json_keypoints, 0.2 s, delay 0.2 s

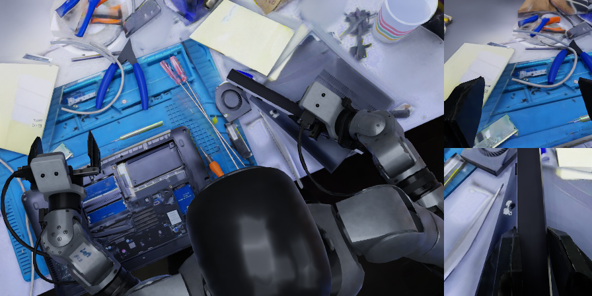R 206 -169 25, 57 46 -68, 62 -79 -2, 22. L 296 217 96, 92 -24 -32, -25 -97 1, 80. Camera 51 39 1032, 14 -6 -99, -38 -92 0
{"right": {"points": [137.5, -225.0, 106.6, 192.7, -152.9, 25.3, 218.7, -185.9, 24.5]}, "left": {"points": [185.6, 245.3, 133.8, 283.5, 168.5, 96.4, 308.0, 265.2, 95.0]}}

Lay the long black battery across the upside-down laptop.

{"right": {"points": [139.3, -225.4, 138.2, 201.9, -161.4, 57.7, 214.3, -177.1, 57.3]}, "left": {"points": [185.6, 245.3, 133.9, 283.5, 168.5, 96.5, 308.0, 265.2, 95.0]}}
